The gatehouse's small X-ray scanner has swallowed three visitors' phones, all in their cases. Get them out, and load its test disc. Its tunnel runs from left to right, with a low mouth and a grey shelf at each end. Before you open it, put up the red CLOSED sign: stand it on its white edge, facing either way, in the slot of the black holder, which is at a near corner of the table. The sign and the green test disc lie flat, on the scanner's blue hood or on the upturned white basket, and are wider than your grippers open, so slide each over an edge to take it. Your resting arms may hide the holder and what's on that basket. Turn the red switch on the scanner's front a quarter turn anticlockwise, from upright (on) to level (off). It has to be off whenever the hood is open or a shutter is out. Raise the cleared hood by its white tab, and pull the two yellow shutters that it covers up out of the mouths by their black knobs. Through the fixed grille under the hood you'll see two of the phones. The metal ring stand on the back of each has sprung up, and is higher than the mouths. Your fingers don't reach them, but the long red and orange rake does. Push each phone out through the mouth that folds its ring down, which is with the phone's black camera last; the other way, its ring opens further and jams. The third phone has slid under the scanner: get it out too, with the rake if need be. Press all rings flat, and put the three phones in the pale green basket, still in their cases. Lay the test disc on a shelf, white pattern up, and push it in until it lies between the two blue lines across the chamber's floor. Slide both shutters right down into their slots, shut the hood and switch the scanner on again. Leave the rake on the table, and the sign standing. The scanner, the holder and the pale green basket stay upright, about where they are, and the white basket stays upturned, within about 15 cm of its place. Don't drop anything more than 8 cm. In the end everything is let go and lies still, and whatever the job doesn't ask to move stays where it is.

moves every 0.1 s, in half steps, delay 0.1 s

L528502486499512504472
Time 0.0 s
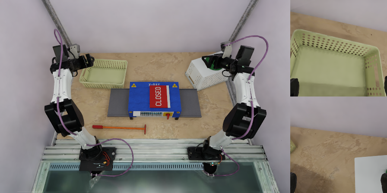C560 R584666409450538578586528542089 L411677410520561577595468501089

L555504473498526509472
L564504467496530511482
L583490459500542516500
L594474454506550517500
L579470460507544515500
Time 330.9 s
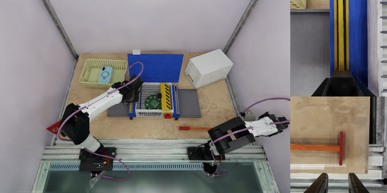C560 R627717323498594533600501502021 L475711367501591542600499500020

R419458533491474498525 L499498496496500501513
R422474528492474500516 L499496496497500503510
R422480528494474499500 L499492506
R424484527494474499500 L501488512
R430486526493476497500 L503488512
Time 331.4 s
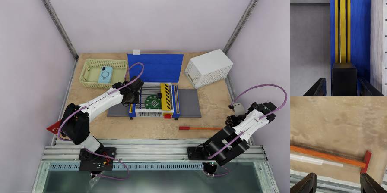C560 R612711330493595529597500523045 L475712365500592539600500500031

R433484523495478497500 L501460514
R439484522495480497500 L502430516506502501500
R440480526495478497500 L502402520510502500500
R455480520497484497500 L497416515510502500500
R452476525499482496500 L492428500516504498500
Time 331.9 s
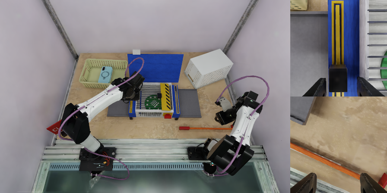C560 R599709336487596524591501543045 L477704367501591540600499500031

R443474529498480498500 L489436486524506499500
R434472533498474498500 L490428484532506495500
R430470536498474498500 L506434472537510492529
R430470534497474497500 L518448471539512491529
R428470535497474497500 L528464469539514491519
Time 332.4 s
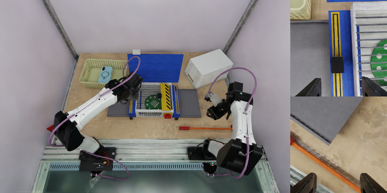C560 R586705342483596520580502559045 L476694363505587550600497495050

R425468533497472497500 L535464472541512489500
R425470531497472497500 L536458476542510486500
R423470530497472497500 L536454478544508484500
R420470528497470497500 L536452476543508482500
R418470529499470496500 L533450474543508480500
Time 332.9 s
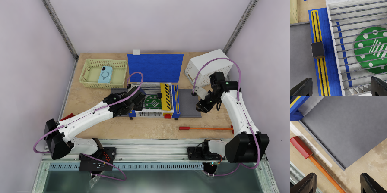C560 R570700348479597513564504576045 L483692352514577562598497481060

R422470526499470496500 L532448476542508478500
R420472526499470494500 L532446476542506478500
R419474524499468494500 L531446475542506476500
R421476524499468494500 L531446475540506477500
R421478522501468494500 L529446475540506477500
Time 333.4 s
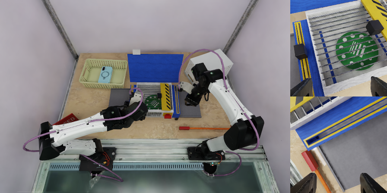C560 R554696355478597507545504589045 L490688343527563573595496468060

R421476524503468495500 L527444475539506475500
R419476524503468495500 L529444473539506475500
R417478523503466495500 L527448467538508477500
R415480523503464495500 L529452463536510480500
R416482519503462495500 L526456461534510480500
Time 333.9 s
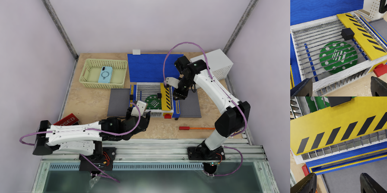C560 R537692361478598503527503596045 L496684334540547579590495457060

R416482519505464497500 L522454462532508480500
R418482518505466497500 L521450465532506478500
R425484515506470499500 L520446469532504476500
R435486513506474499500 L513450475528500477500
R464492502503482497500 L511456475524500480500
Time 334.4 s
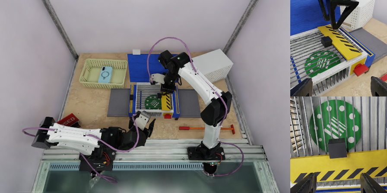C560 R520690367478597501509501600045 L502681324552532580584498446060

R483492496503488497500 L507462476521500483500
R496494491503492497500 L505470478517500486500
R496492493503494497500 L504476483514500489500
R496492493503494497500 L503480487512498489500
R494492493503494497500 L501484487510498492500
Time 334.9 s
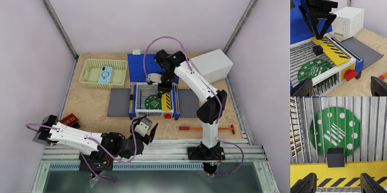C560 R517690368478598500504501600045 L505678318557521579581499442060

R495492495504494499500 L501488487508500492500
R495494497 L501486487508500492500
L502488489508500492500
L499488494506498492500
L498490498505496495500
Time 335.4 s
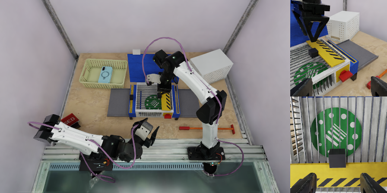C560 R517689367479598501502500600045 L506677315559517579580501440060

L497488503503496493500
L495490505503496493500
L495488505503496493500
L495488505503496493500
L495490503503496495500
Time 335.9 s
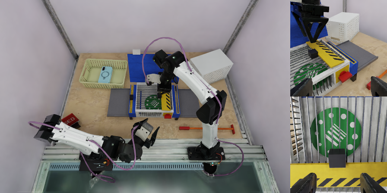C560 R517689367479598501502499600045 L506677315559516579580501440060

L497494503
L496496501
hold
hold
hold
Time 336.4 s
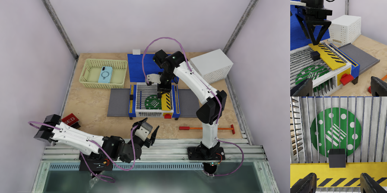C560 R517689367479598501502499600045 L506676315558514580581501441060

hold
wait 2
R504516501502498489500
R509532502505496478500
R509548502504496470500
R507560503501498467500
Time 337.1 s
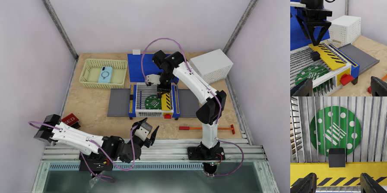C560 R516689367482598503500497600045 L506676315558514580581500441060

R509562504497502470500
R509562504496504472500
R511554502495506477500
R508550500495504479500
R508546498494504481500
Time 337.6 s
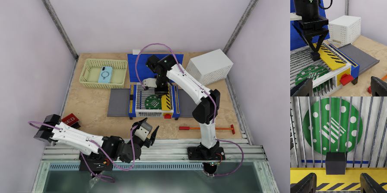C560 R516695367494600505497495600045 L506676315558514580581500441060

R510548498494504481500
R510546498494506481500
R510544498494506481500
R510544498494506481500
R510542498494506483500
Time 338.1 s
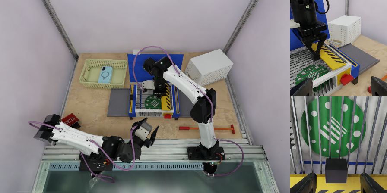C560 R515699367500600504496496600045 L506676315558514580581501441060

R510534498495506485500
R510528498495506489500
R510526498495504489500
R510524500494504491500
R510524500494504491500
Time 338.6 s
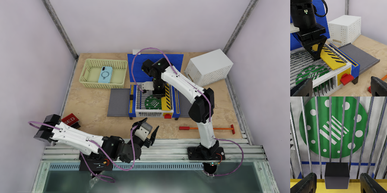C560 R515700367503600504496496600045 L506676315558514580581501441060

R510524498494504491500
R508522500496504493500
R508514500497504495500
R506508499
R505506497
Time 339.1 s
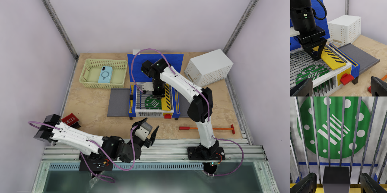C560 R516703367506600502498498600045 L506676315558514580581501441060

R505506497
R504504499
R504502499
hold
hold
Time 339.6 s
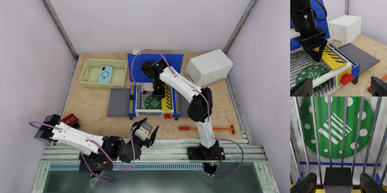C560 R516704366507600501498499600045 L506676315558514580581501441060

R500500500500500500460
R500500500500500500460
R500500500500500500471
R500500500500500500475
R500500500500500500475
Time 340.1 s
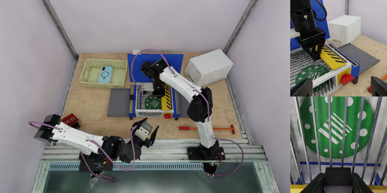C560 R516704366507600501498499600026 L506676315558514580581501441060

R500500500500500500475
R487488505500500510490
R472476510499502523490
R477464509500500537490
R484450510501500551490
R494442508501498561490
R499434504503496567490
R497430505506492570490
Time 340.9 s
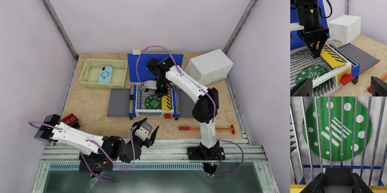C560 R518701366492600498502502600026 L506676315558514580581501441060

R489426505510490572490
R485424505513488575490
R489424507513488575490
R494426508515486575490
R499424506517486576490
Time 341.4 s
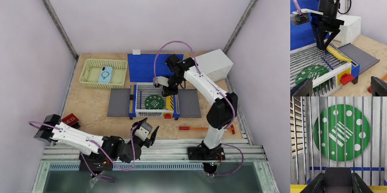C560 R523695366461592496503506600026 L506676315558514580581501441060

R503426505519486576490
R509426502519486576490
R511424502521486575490
R514426499521486577490
R518430496523486577490
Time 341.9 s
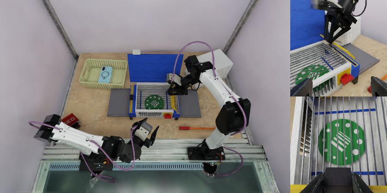C560 R531691366432574496503508600026 L506676315558514580581501441060

R521432493525486576490
R526436488525486576490
R529438483527488576490
R532450495521494567490
R530466506513500557490
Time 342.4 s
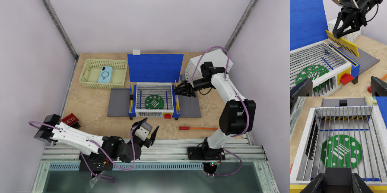C560 R540688365412547499500503600026 L506676315558514580581501441060

R524478517507502548490
R513476511506502536490
R501478506506502527490
R495478505505502521490
R494484508502504520490
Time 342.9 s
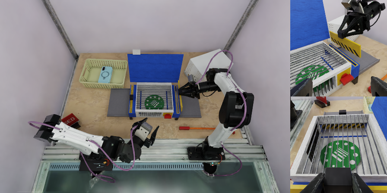C560 R544691366406533498500504600026 L506676315558514580581501441060

R494492508498504519490
R495492507500504518490
R496492509502504516490
R496490509504504516490
R496492509502504516490
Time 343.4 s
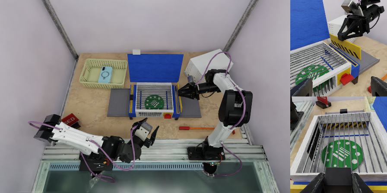C560 R544693366405531497499508600026 L506676315558514580581501441060

R494490510504504516490
R494488512505504515490
R496484509505504515490
R496484509507504513490
R496484509507504513490
